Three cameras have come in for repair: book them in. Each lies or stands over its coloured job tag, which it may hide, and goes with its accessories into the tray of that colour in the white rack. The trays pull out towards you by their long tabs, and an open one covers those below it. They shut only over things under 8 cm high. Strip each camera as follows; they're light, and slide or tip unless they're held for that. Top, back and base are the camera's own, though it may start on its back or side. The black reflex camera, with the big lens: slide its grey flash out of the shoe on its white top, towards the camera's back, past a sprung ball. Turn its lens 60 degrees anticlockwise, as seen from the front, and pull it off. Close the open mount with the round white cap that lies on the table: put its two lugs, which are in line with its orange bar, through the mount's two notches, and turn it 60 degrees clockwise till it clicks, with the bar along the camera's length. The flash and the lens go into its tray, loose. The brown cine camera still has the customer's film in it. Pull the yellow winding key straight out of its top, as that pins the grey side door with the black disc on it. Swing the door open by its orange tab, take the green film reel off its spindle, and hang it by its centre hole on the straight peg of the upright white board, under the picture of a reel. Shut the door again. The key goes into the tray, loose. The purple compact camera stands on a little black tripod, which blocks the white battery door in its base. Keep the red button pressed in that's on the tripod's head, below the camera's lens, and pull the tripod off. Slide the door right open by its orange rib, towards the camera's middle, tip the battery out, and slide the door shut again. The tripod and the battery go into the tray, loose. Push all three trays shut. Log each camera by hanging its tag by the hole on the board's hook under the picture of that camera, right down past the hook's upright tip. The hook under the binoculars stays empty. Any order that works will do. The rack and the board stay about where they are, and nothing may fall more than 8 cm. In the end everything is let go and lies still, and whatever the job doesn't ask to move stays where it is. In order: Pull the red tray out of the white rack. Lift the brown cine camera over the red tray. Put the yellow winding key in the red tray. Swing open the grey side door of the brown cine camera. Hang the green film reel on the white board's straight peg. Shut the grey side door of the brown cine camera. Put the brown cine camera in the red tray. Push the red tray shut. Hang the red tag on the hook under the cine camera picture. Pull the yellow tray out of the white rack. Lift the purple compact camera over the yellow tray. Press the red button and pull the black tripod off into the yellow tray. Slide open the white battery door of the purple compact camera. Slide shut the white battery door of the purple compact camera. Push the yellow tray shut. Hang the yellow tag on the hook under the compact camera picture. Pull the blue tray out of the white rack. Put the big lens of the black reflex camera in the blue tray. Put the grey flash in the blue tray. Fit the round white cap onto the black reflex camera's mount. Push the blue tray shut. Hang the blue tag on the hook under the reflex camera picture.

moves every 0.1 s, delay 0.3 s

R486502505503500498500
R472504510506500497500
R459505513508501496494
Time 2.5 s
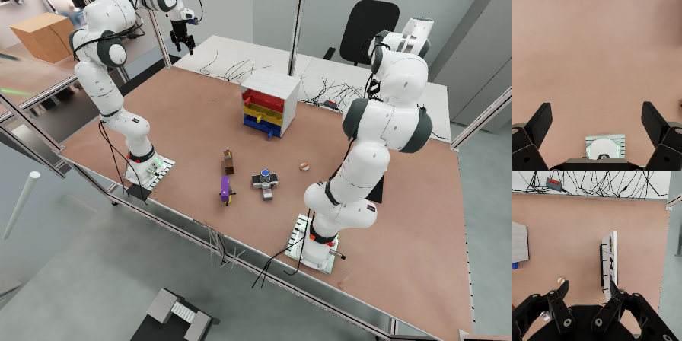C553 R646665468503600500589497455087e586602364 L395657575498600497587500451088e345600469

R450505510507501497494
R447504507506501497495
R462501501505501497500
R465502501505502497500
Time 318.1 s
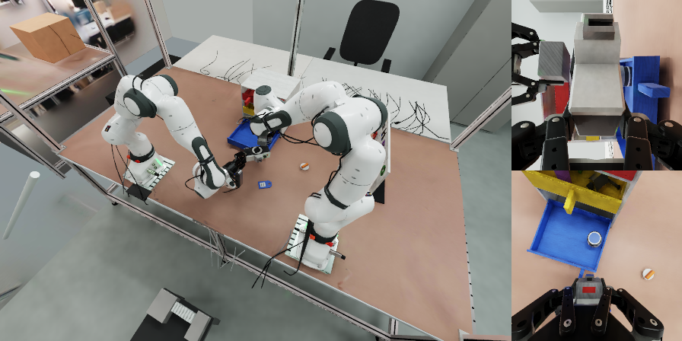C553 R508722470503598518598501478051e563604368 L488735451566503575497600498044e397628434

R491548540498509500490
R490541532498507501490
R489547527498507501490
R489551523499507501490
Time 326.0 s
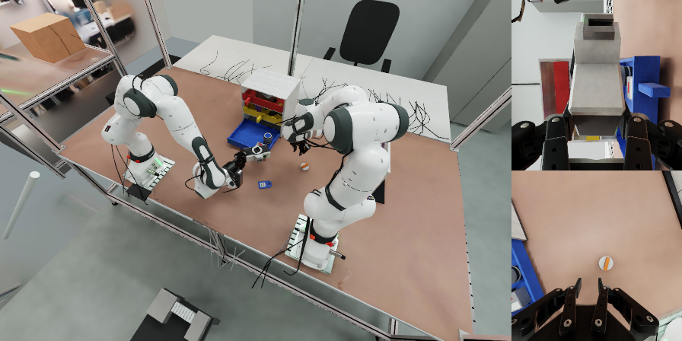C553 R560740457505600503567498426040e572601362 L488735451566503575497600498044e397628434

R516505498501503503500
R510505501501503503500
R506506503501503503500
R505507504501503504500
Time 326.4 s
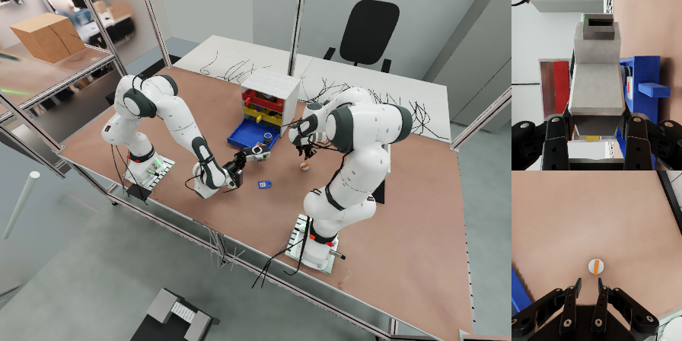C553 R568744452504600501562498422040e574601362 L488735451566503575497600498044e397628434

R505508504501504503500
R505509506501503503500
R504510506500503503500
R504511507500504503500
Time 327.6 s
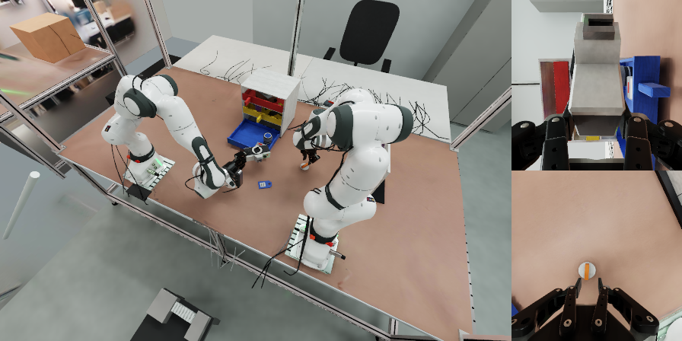C553 R573749448502600499556498417040e575601364 L488735451566503575497600498044e397628434

R500503509
R501502507
R501500505
R500500503
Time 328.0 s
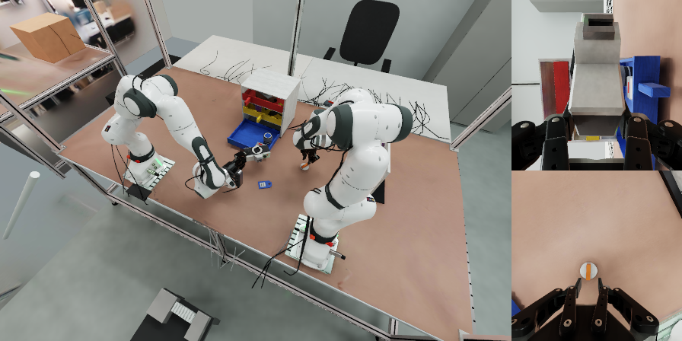C553 R572750449500600500555500416040e575602365 L488735451566503575497600498044e397628434

hold
hold
R499498498
R499498498
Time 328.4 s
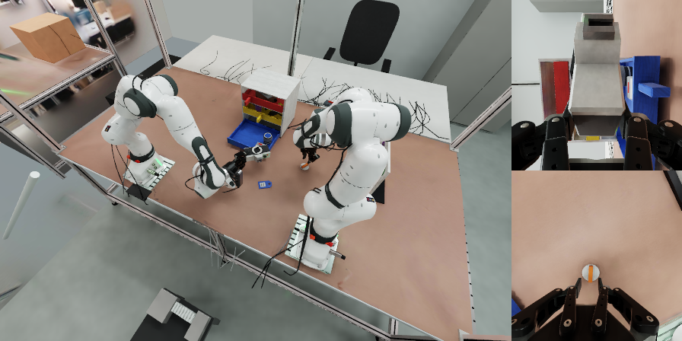C553 R572750451500600500555500417040e575602367 L488735451566503575497600498044e397628434

R499498498
R499498498
R499498498
R499498498
R499498498
R500511498499502499500
R500523499499503499500
R500532499500503499500
R500539501500503499500
R501535501
R501528501
R502518503
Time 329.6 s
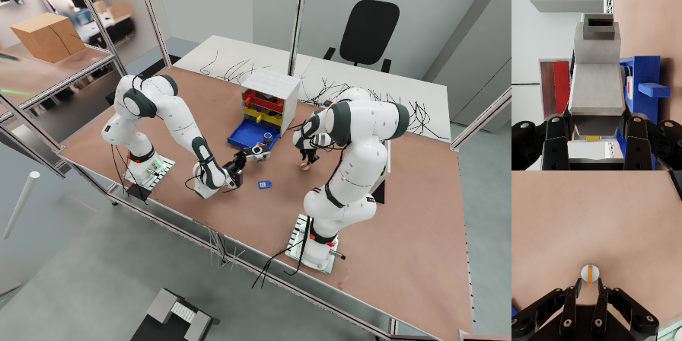C553 R572754451499600499555500416040e575603370 L488735451566503575497600498044e397628434

R502510505
R503506506502502498500
R503505506502502498500
R503505505
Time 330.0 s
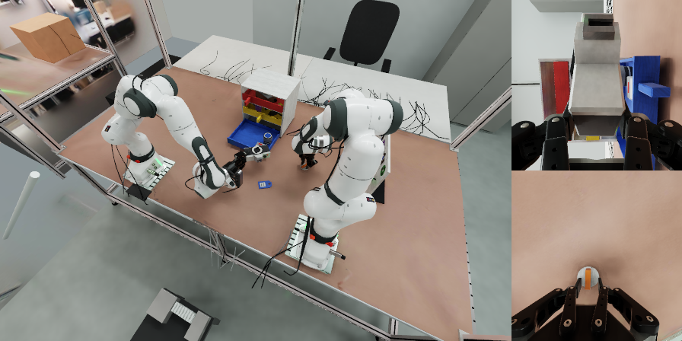C553 R572761450499600498554499416040e575606376 L488735451566503575497600498044e397628434

R503505504
R503505504
R503505504
R502505503
R501505502
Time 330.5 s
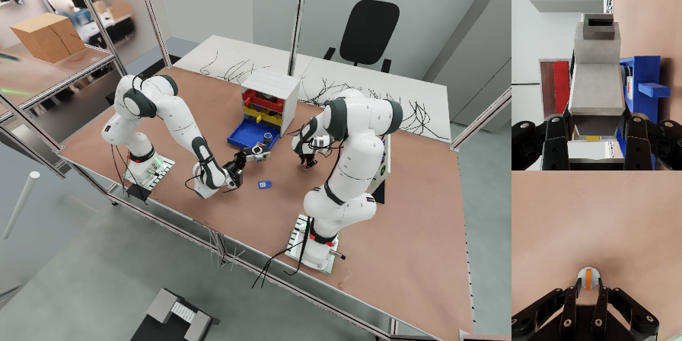C553 R572761450499600499554500416040e575606377 L488735451566503575497600498044e397628434

R500503501500500500460
R500501501500500500460
R500499501500500500461
R500498501500500500478
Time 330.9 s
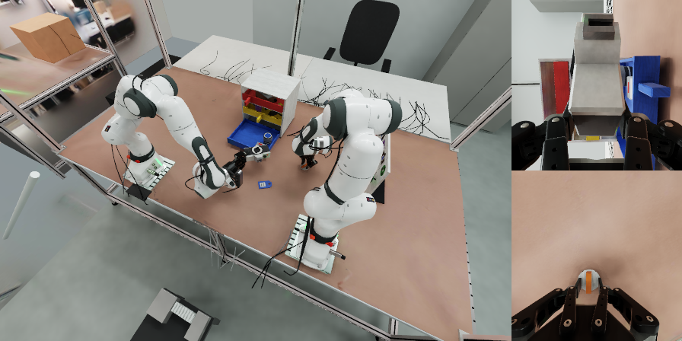C553 R573763451500600500553500415039e576606378 L488735451566503575497600498044e397628434

R499499500500500500488
R499499500500500500488
R500499499500500500488
hold
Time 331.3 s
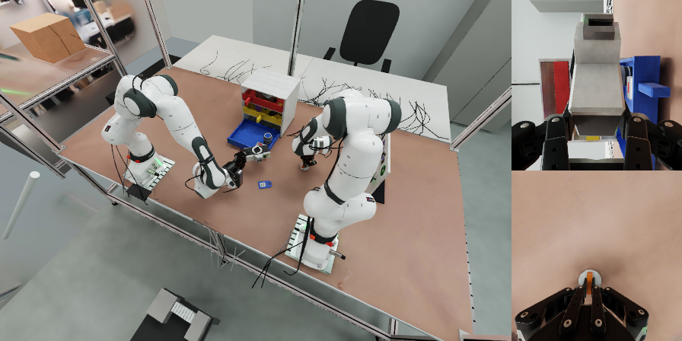C553 R573763452500600500553500415012e575606377 L488735451566503575497600498044e397628434

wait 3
R500492499
R500486499
R500468499
R500450498
R499454497
R498464496
R497480494
R496492492
R496499490
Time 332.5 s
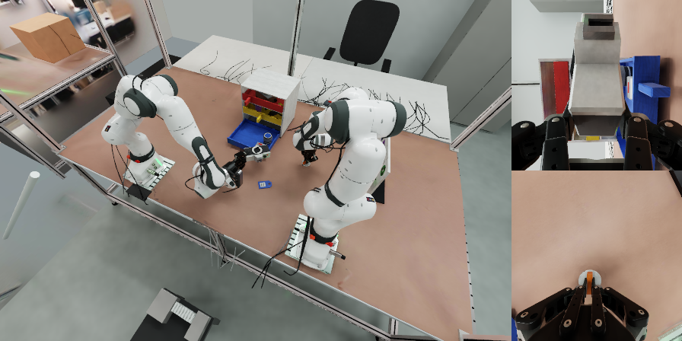C553 R573754453501600500553500415012e575604372 L488735451566503575497600498044e397628434

R496500490
R496499492
R496497495
R497496497
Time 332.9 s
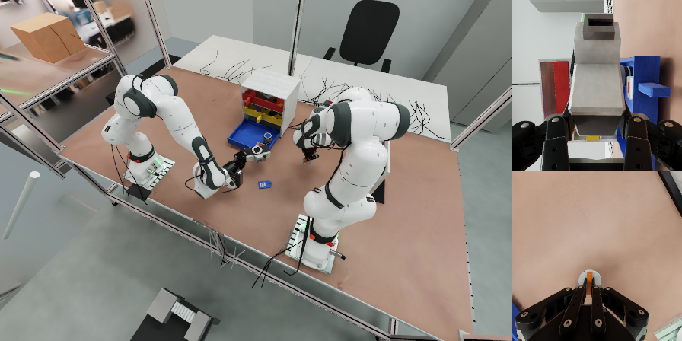C553 R574751453502600500553499415012e575603368 L488735451566503575497600498044e397628434

R499495499
R500496499
R501498500
hold
